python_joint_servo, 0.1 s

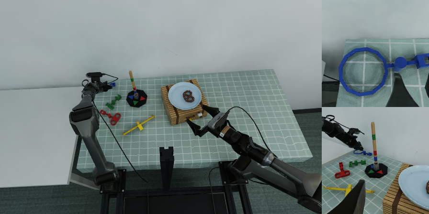R joints 42 42 -18 -1 -10 1, 204 -115 264, 75 64 -13, 64 -76 -8, 100. L joints 13 125 -85 -34 17 42, 545 378 66, 68 -3 -73, -4 -100 0, 31. Camera -155 49 981, 50 -1 -87, -7 -100 -2
right.servo_j([0.730, 0.736, -0.316, -0.011, -0.182, 0.015])
right.gripper.move(0.100)
left.servo_j([0.231, 2.177, -1.481, -0.599, 0.302, 0.726])
left.gripper.move(0.031)

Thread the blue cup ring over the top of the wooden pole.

left.servo_j([0.223, 2.235, -1.547, -0.581, 0.301, 0.707])
left.gripper.move(0.032)
